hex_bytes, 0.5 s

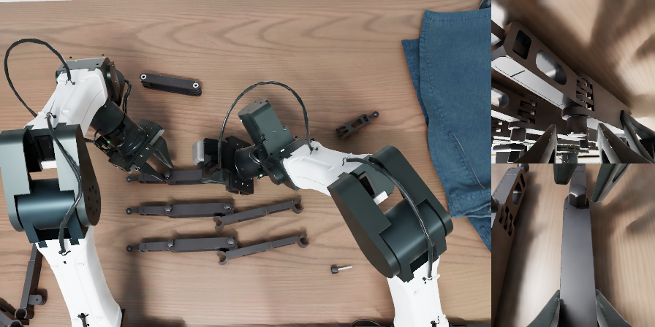R -95 881 292, -80 59 -3, -4 0 100, 19. L -176 854 294, 50 80 -34, 55 1 84, 28. Camera 907, -2 94 34, 100 2 0

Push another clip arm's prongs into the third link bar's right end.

800800800800800800E017C08326FB7AC86783FB16
